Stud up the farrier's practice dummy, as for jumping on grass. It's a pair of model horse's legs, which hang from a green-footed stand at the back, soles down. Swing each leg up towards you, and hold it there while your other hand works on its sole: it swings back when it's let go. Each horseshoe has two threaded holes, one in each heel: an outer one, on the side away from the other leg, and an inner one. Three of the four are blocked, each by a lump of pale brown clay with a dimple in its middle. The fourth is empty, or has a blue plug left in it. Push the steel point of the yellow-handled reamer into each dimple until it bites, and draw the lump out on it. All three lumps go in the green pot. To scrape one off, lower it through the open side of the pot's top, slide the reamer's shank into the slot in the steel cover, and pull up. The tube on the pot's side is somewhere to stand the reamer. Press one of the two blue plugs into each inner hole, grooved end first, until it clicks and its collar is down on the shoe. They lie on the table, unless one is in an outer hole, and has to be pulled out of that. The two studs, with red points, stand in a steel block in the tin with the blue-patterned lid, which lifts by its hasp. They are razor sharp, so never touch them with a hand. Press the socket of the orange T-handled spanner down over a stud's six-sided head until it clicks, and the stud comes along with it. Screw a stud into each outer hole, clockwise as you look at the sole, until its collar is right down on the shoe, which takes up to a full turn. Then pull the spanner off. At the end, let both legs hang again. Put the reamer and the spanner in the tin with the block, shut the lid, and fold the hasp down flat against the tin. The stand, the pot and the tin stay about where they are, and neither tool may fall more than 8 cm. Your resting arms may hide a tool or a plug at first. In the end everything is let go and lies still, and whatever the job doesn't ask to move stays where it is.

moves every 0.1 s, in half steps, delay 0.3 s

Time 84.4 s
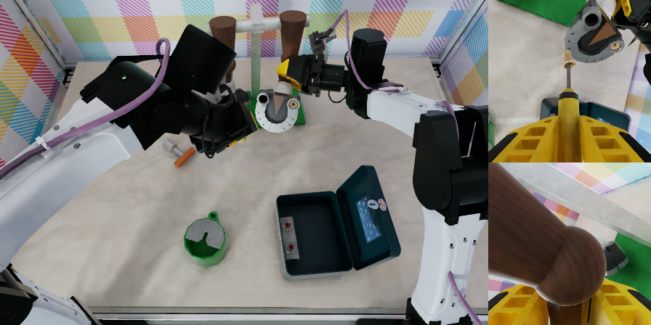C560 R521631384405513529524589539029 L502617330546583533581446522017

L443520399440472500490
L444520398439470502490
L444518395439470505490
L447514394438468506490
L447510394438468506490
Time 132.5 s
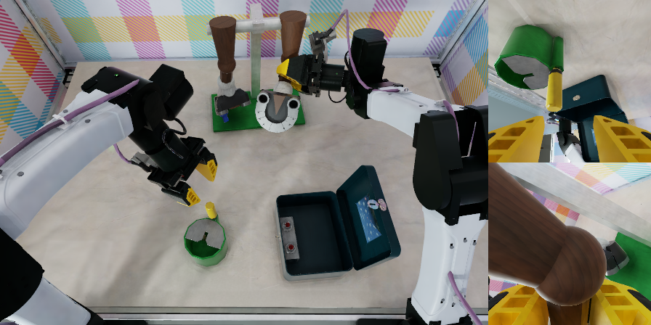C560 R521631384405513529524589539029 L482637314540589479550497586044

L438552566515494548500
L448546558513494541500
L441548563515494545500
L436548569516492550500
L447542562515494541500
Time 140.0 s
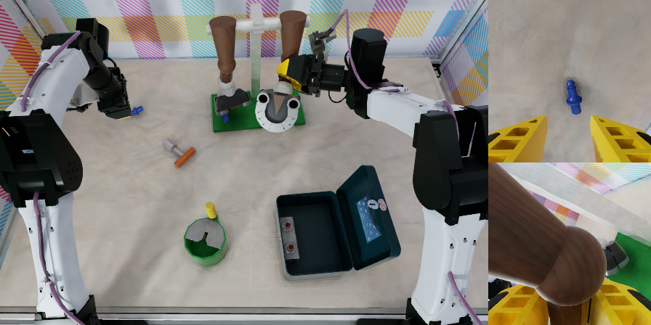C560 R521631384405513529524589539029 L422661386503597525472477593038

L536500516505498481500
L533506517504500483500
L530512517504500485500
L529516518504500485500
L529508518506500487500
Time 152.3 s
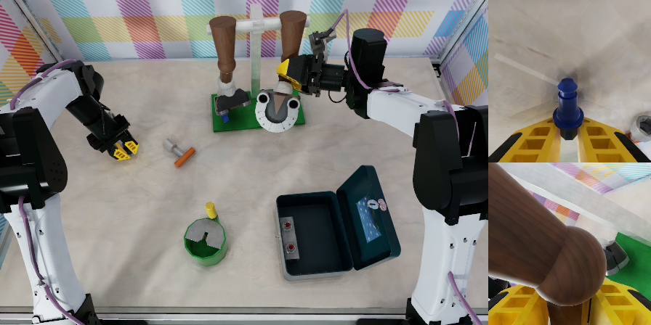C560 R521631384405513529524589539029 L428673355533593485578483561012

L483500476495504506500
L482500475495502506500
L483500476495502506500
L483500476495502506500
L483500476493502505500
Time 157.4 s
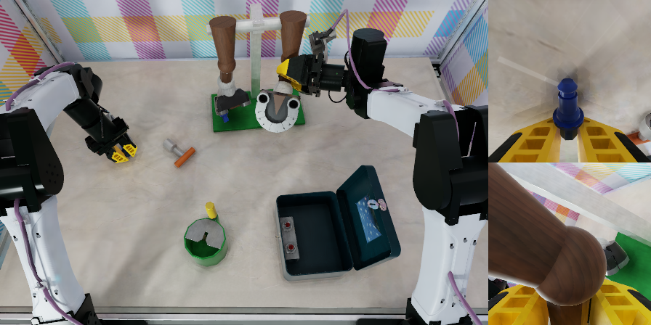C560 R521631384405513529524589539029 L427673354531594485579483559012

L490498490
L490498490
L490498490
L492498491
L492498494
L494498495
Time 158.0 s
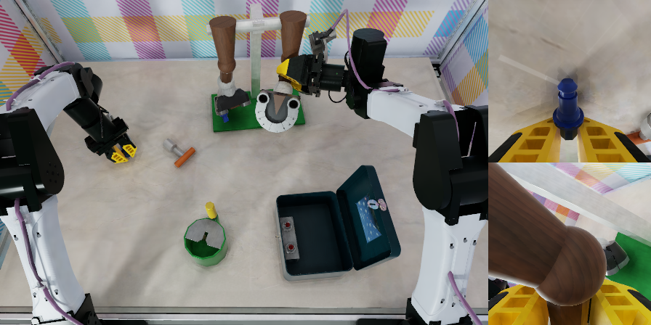C560 R521631384405513529524589539029 L427673353531594484579484559012

L495498496
L497500497
hold
hold
L496500499500500500531
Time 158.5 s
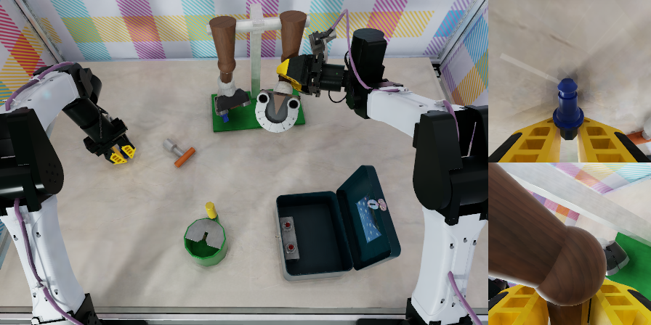C560 R521631384405513529524589539029 L426673352531594483579485559012

L496500499500500500531
L498498499500500500518
hold
hold
hold
hold
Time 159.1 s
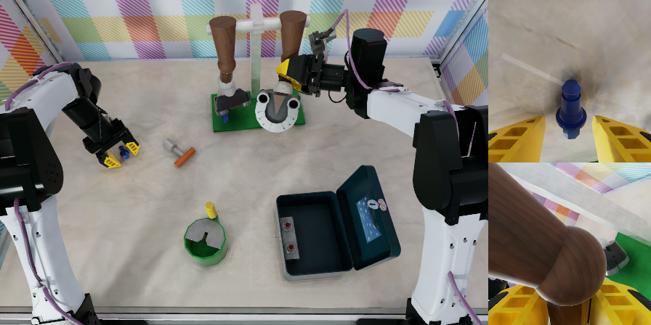C560 R521631384405513529524589539029 L426673352530594483579486559042

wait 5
L500480500522500518500
L500462500542498537500
L499460502550496543500
L501458527557496544500
L498464550561496539500
L493476546556494536500
L491478542555492534500
L496472543556494536500
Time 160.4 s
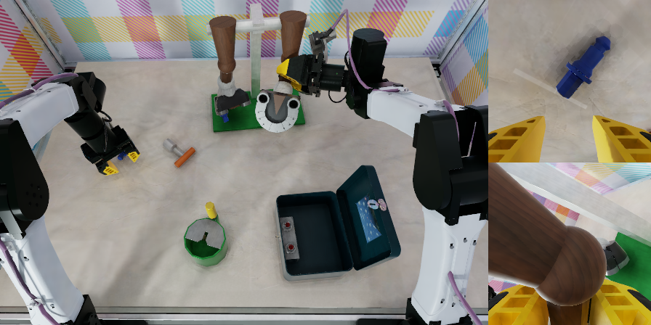C560 R521631384405513529524589539029 L427670346513599496582492557042

L497466544561494537500
L499460546563494536500
L496458546566492539500
L496456546569492539500
L498454547571492540500
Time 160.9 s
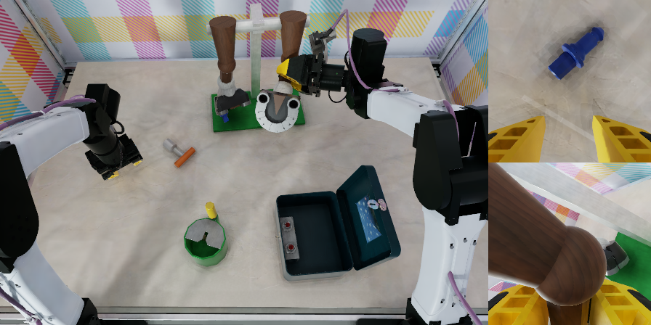C560 R521631384405513529524589539029 L427671344493599515584498555042

L496450549572492538500
L497444552575492538500
L496438549576492536500
L499434546576492536500
L500430544579492536500
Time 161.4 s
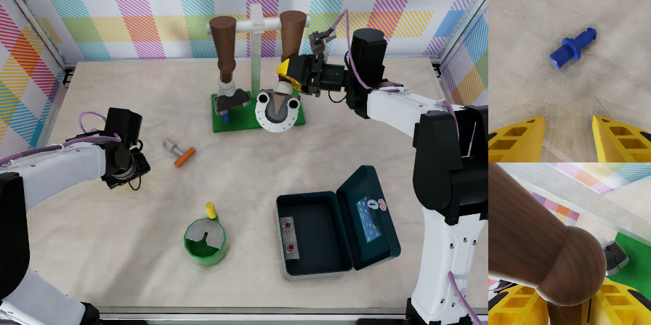C560 R521631384405513529524589539029 L427673343471588538585505553042

L500428544565492525500
L499430543553492515500
L498436540542492506500
L499448530532496503500
L502458523527498502500
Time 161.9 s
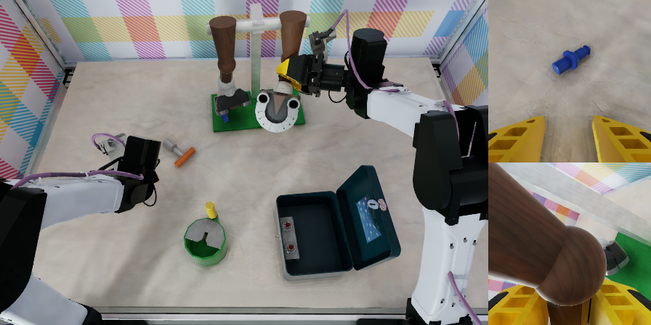C560 R521631384405513529524589539029 L427671344454567559583509555042

L505462519523498501500
L503464518523498501500
L503464515521498499500
L505466517521498499500
L505466517521498499500
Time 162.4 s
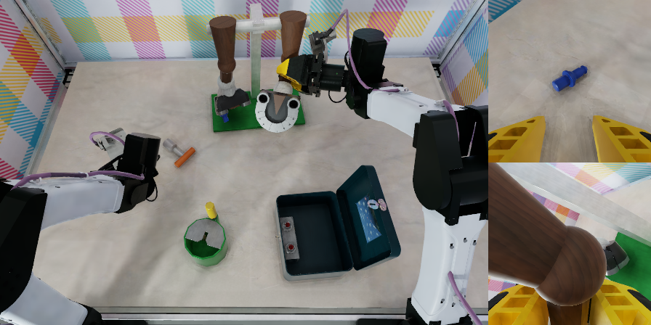C560 R521631384405513529524589539029 L427669347452562562582507557042

L505466517521498499500
L503466515521498499500
L503466515521498499500
L504468514518500500500
L504468514518500500500
L504468514518500500500
L505470512518500500500
L505470512517500498500
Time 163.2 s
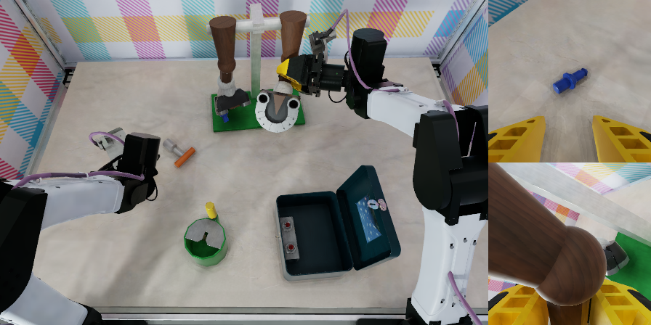C560 R521631384405513529524589539029 L426668347451561563582507557042

L505470512517500498500
L507470514517500498500
L507470514517500498500
L507470514517500498500
L507470514517500498500
L507470514517500498500
L505472512517500498500
L502476510514498499500
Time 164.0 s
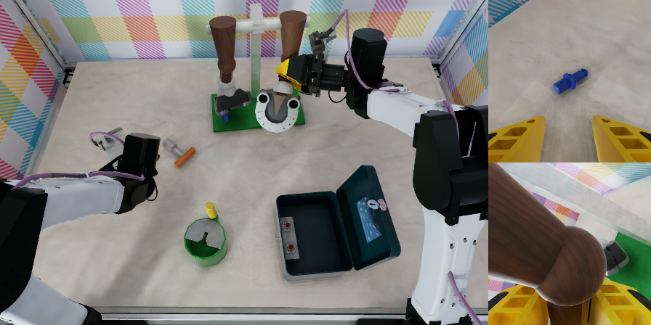C560 R521631384405513529524589538029 L426668347451560563582506557042

L501486506508500499500
L500492503
L500494503
L500494503
L500494503
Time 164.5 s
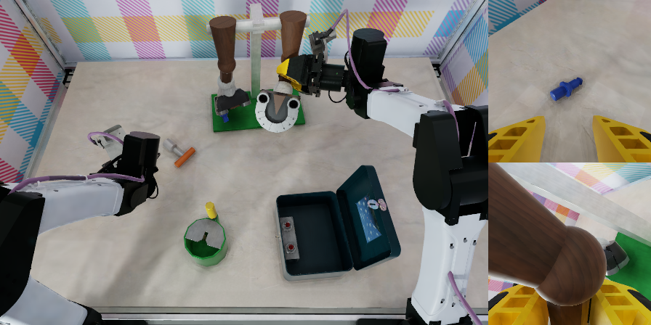C560 R521631384405513529524589538029 L427665348451557566582503557042

L494490501503514500500
L488486498503530500500
L488482498503542497500
L488480508504550495500
L499480514505556494500
L506484515504562495500
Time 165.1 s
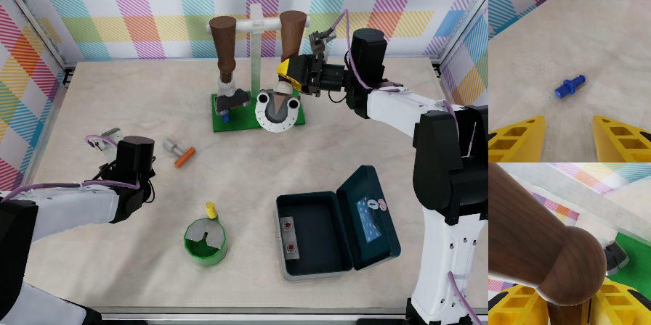C560 R521631384405513529524589538029 L425665346455556569585505552042

L509486515504564495500
L510486516505566494500
L513488516505568494500
L516490515507570495500
L519492515508568494500
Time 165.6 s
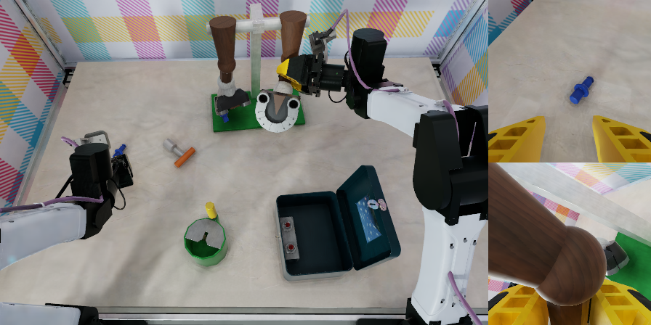C560 R521631384405513529524589538029 L419663345474558577596504529042

L520492514508564494500
L523494513508556494500
L521498515508554494500
L517498517506554492500
L512494520506550492500
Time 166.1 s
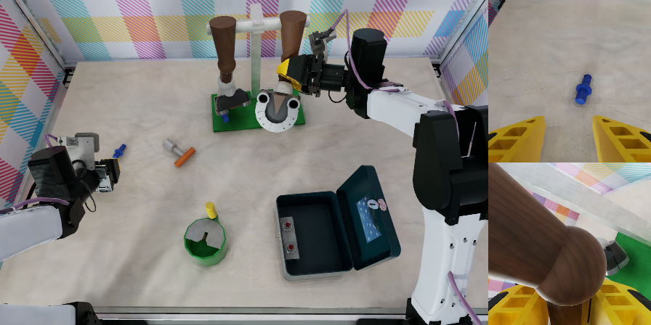C560 R521631384405513529524589538029 L415663345498559581600503501042

L516490518506540492500
L524494512504530493500
L525498505502522491500
L518498507500516490500
L515498507500514490500
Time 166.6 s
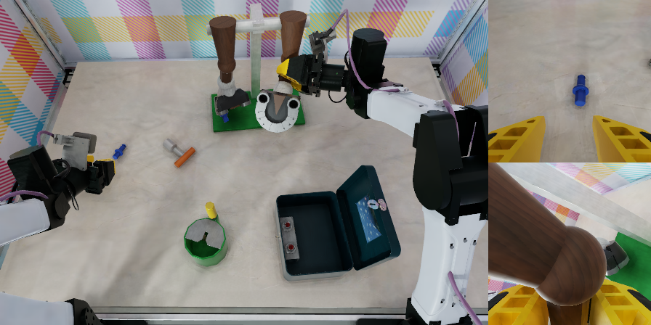C560 R521631384405513529524589538029 L414664347515557580598503480042

L512498507500512490500
L511498509500510490500
L511498509500510490500
L511498509500510490500
L509498508500510490500
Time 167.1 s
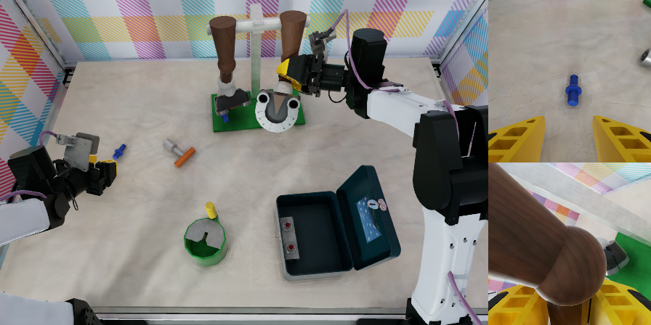C560 R521631384405513529524589538029 L416664347518557580597503476042

L511498509500510490500
L509498508500510490500
L509498508500510490500
L509498508500510490500
L509498508502510491500
L509498508499510492500
L509498508501508493500
L508496509501508493500
L508496506501508493500
L508496506501508493500
L508496506501508493500
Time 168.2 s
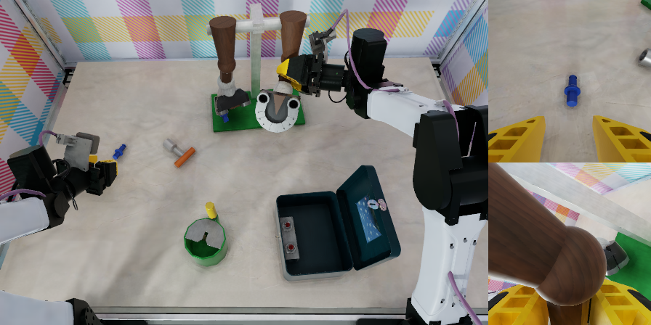C560 R521631384405513529524589538029 L416664347519557579597502475042

L508496506501506493500
L508496506501506493500
L508496506502506494500
L508496506502506494500
L509508518502508494500
L510518529501508493500
L511524537502508494500
L511512543507508495500
L511498537511508496500
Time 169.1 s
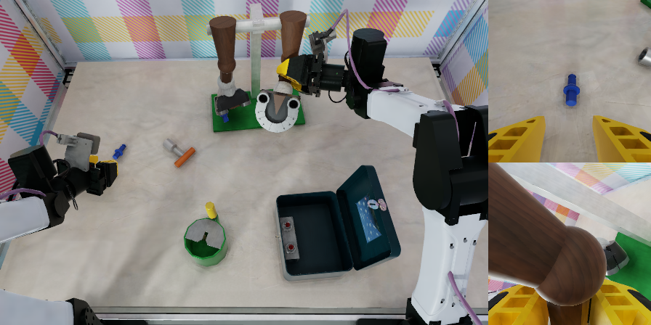C560 R521631384405513529524589538029 L416666347520559578597501474042

L514494537513506497500
L513494534511506496500
L515498533509506495500
L510498532509504495500
L510498532508504496500
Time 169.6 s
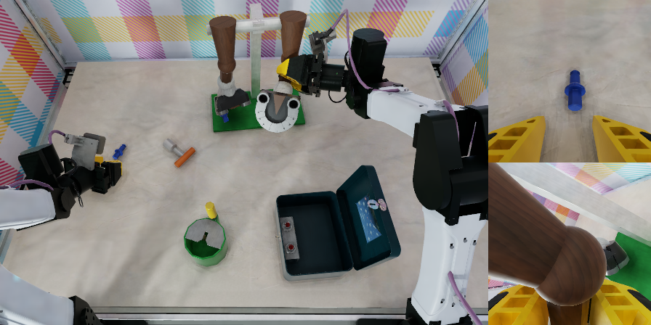C560 R521631384405513529524589538029 L416671350521560577596500473042

L512500530508502496500
L510496529508502496500
L507494523507502495500
L505492519507500495500
L505492517507500495500
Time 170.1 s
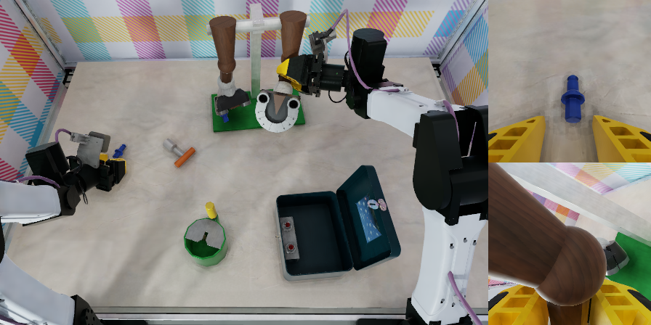C560 R521631384405513529524589538029 L418673353523559577596501471042

L505494517505502494500
L506496515504502495500
L505496512504502495500
L504494514504502495500
L504494514504502495500
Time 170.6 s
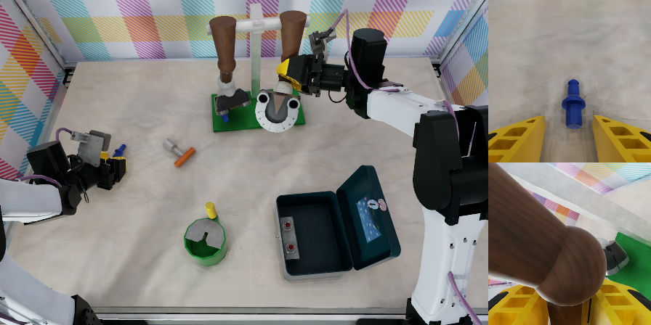C560 R521631384405513529524589538029 L417673354522558578596501472042

L506494515504502495500
L507496514504502495500
L504496514504502495500
L505496512504502495500
L505496512504502495500
L505496512504502495500
L507494514504502495500
L505496512504502495500
L505494512504502495500
L505494512504502495500
L505494512504502495500
L505494512504502495500
L505494512504502495500
L507494511504502495500
L506494508
L508494506
L507496504
L507496504
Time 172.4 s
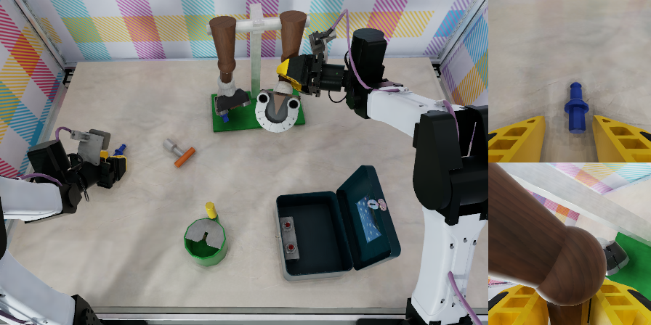C560 R521631384405513529524589538029 L417673355522558579596501472042

L507498504
L509498502
L509498502
L509496502
L507496504
L509496502
L509498502
L509498502
L509498502
L509498502
L509498502
L507498501
L504498501
L504498501
L502498501
hold
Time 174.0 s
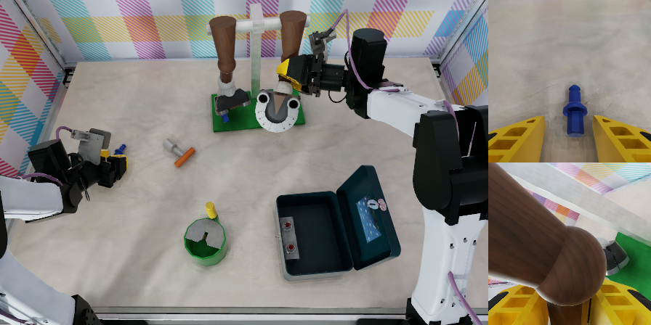C560 R521631384405513529524589538029 L418673356523557579596500472042

L502498501500500500460
L502500501500500500460
L501500498500500500481
L500500500500500500489
L500500500500500500489
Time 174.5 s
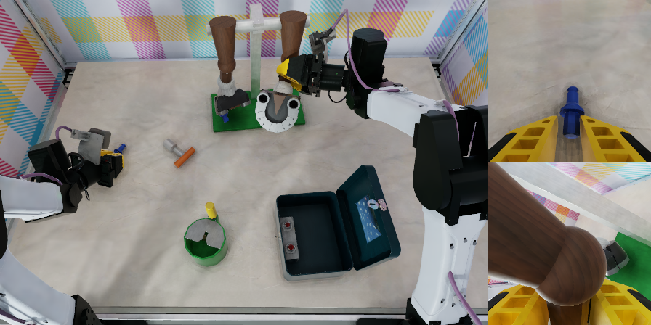C560 R521631384405513529524589538029 L418672356524557579596500471016

L500500500500500500489
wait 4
L500470500
L498444499
L508420499498500499490
L518402497497498497490
L544416490491496492490
L563444479480492489490
L570466472473488486490
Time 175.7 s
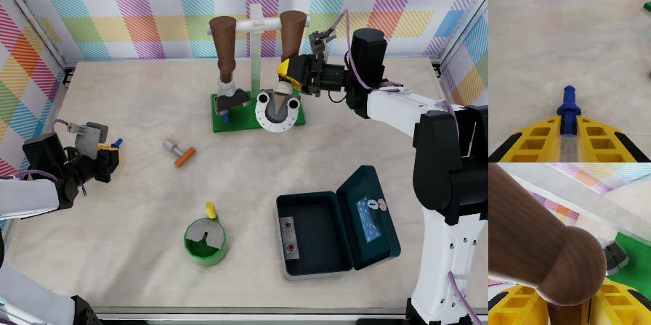C560 R521631384405513529524589538029 L419665357524555580596500471012

L567472472470484486490
L559466476472480487490
L556460476473480488490
L529470480479480494490
L529470477479480494490
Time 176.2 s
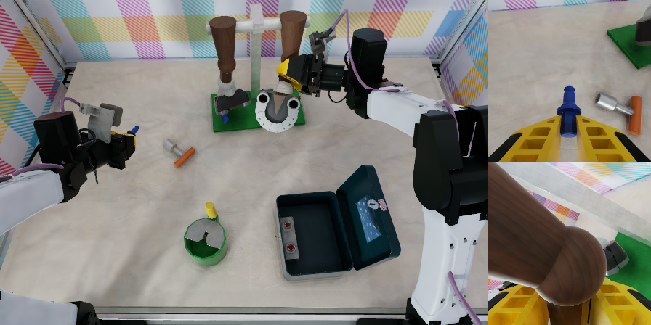C560 R521631384405513529524589538029 L435653356531559575595490469012

L535470477479480494490
L551458475479482491490
L532462480487484494490
L529460480485482496490
L533460478483480496490
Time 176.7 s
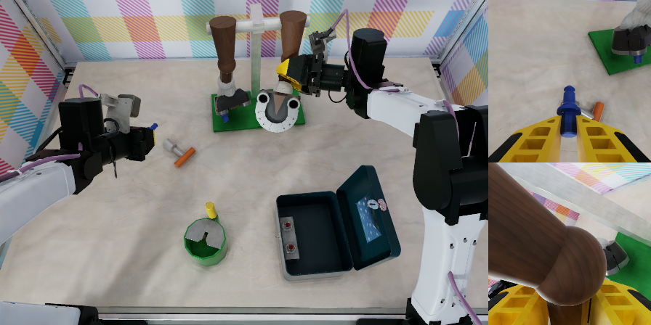C560 R521631384405513529524589538029 L448648355532565569595479476012

L550452476482480493490
L532464480485484496490
L525470479483482496490
L528472479480480496490
L546462478481480495490
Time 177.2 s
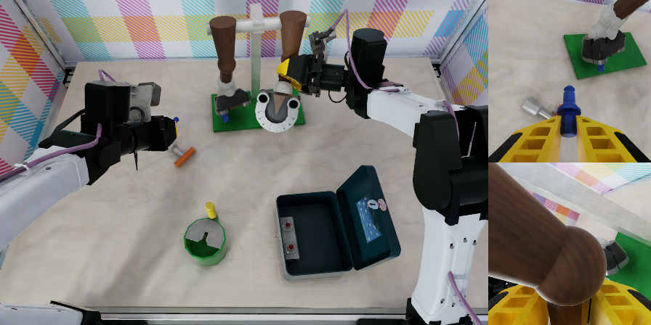C560 R521631384405513529524589538029 L462640353535568565593470480012

L532480480483484499490
L526492480480482499490
L526496480476480501490
L541482482476480498490
L530484483482484500490
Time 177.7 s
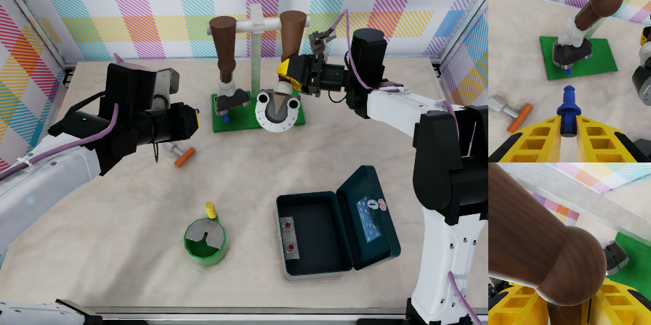C560 R521631384405513529524589538029 L474631351538569562591462486012

L525486482482484500490
L526490480480482502490
L544482481479482501490
L527488483483484502490
L524488483483482502490
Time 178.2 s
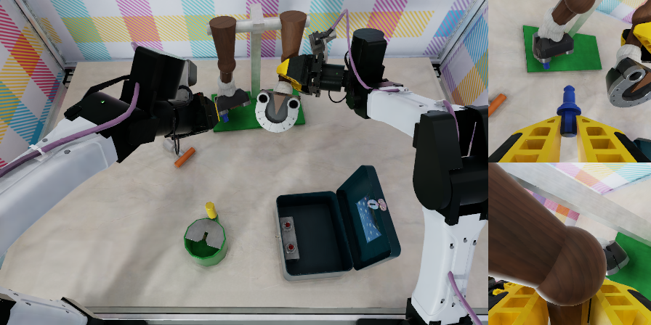C560 R521631384405513529524589538029 L485625349540572557589455494012

L525490482480482502490
L540484483479482501490
L528492482482486503490
L517500488483484505490
L509508495484484507490
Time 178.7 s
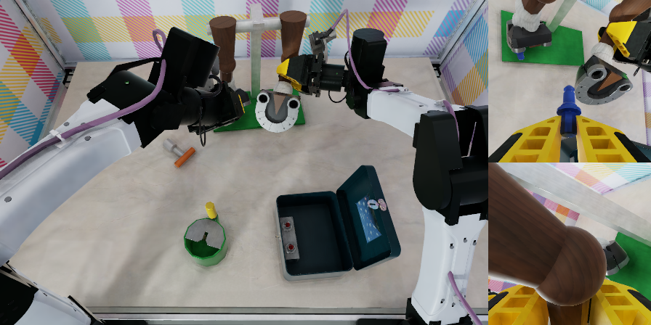C560 R521631384405513529524589538029 L499619347543574552586449502012

L514506499485484506490
L506516505489488507490
L494522511492490509490
L483526515494490511490
L482524516496492512490
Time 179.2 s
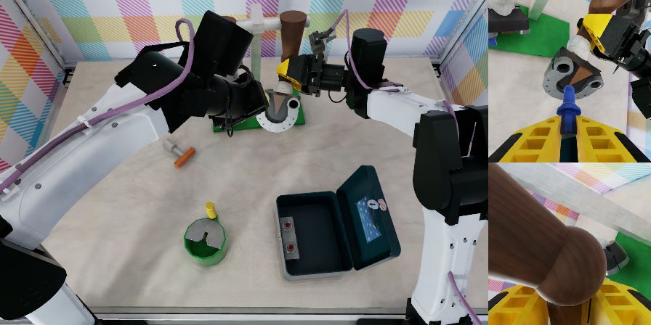C560 R521631384405513529524589538029 L509616346545575548583445509012

L480520518498492512490
L480516518500494510490
L480516518500494510490
L481516520500494510490
L479512519501494508490
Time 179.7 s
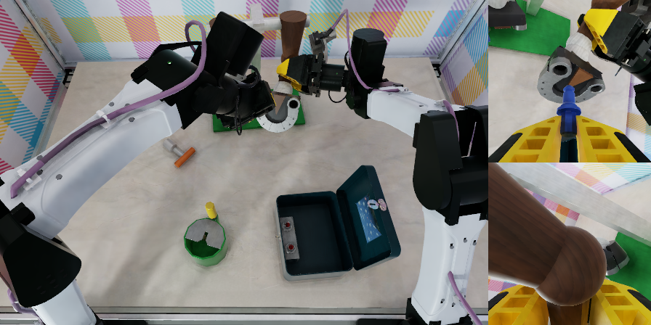C560 R521631384405513529524589538029 L511619348544577547583445511012

L477510515501494508490
L476506514501494508490
L474504513501494508490
L474504513501494508490
L474506513501494508490
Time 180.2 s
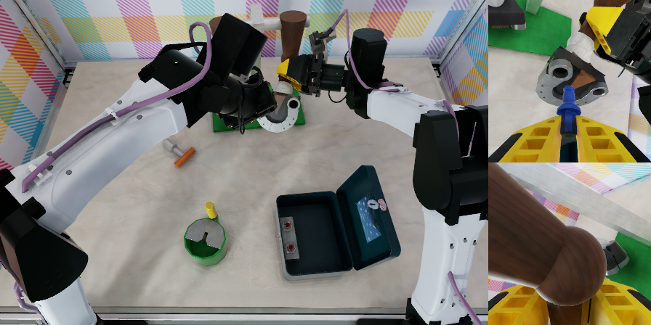C560 R521631384405513529524589538029 L512620349544577546583446512012

L474506513501494508490
L474506513501494508490
L474506513501494508490
L474506513501494508490
L477506509501494508490
L483506505501496508490
L490506500499498507490
L493506499
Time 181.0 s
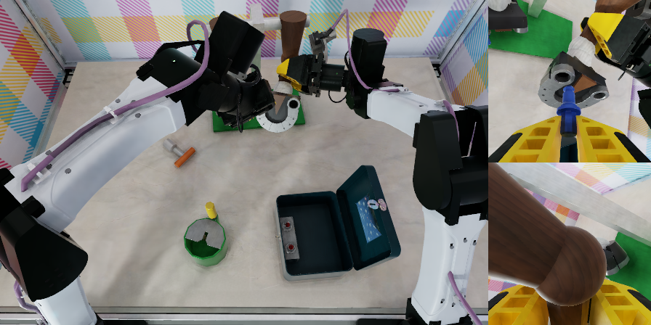C560 R521631384405513529524589538029 L511620350543577547583446513012

L493506499
L493506496
L493506496
L494506498
L494506498
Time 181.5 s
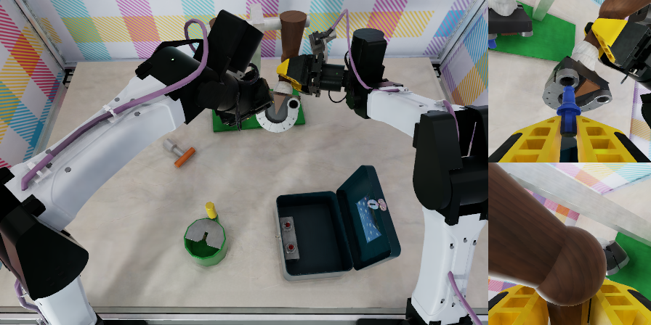C560 R521631384405513529524589538029 L510620351541578548584447514012

L494506498
L494506498
L494506498
L494506498
L494506498
L494504498
L496504499
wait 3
L502504501
L505506507496502502490
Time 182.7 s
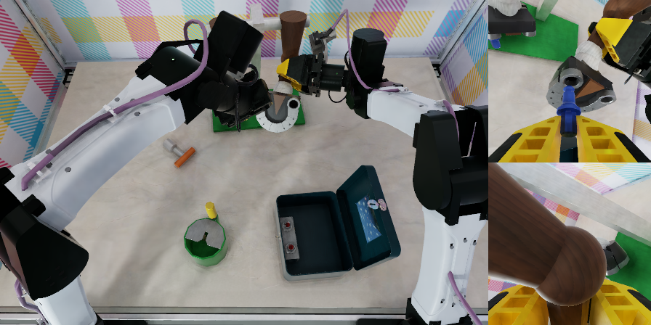C560 R521631384405513529524589538029 L509621351540578548585449514012

L507510511
L505510512
L502512510
L504508511
L504506508
L504508508
L506508508
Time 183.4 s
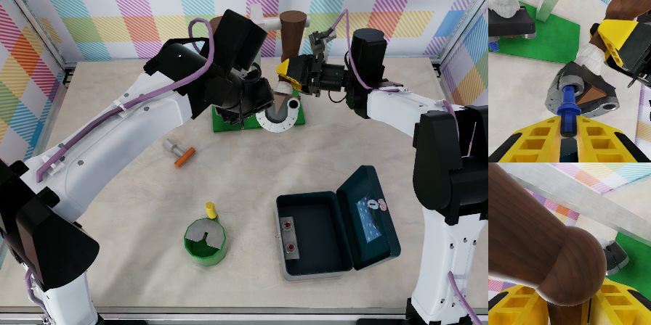C560 R521631384405513529524589538029 L510622353538579547585450515012

L505506507
L505506504
hold
hold
hold
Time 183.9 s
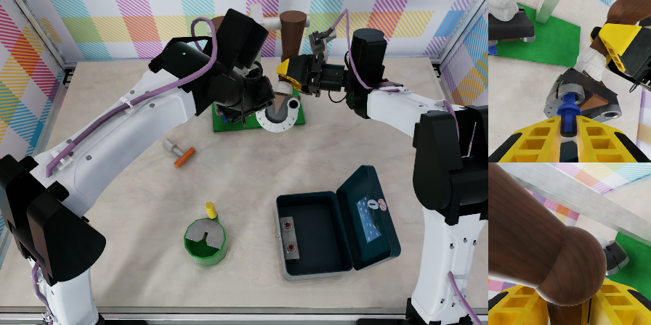C560 R521631384405513529524589538029 L510624355538580547586450515012

L503514518498500499490
L504526537500498500490
L500530541502496501490
L494530539503494503490
L489534545505490504490
L485540553506488505490
L484546567506482508490
